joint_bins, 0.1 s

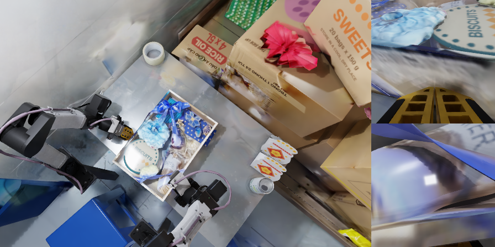R joints -8 95 44 -49 -41 -95, 230 -152 33, -1 68 -73, 99 -8 -9, 0. L joints 10 98 28 -2 70 70, 261 120 40, 27 -91 -33, -96 -29 1, 0. Camera 240 -185 1011, 20 16 -97, 63 -78 0

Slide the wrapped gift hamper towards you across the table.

127 126 126 130 131 129 0 128 128 129 126 127 129 0
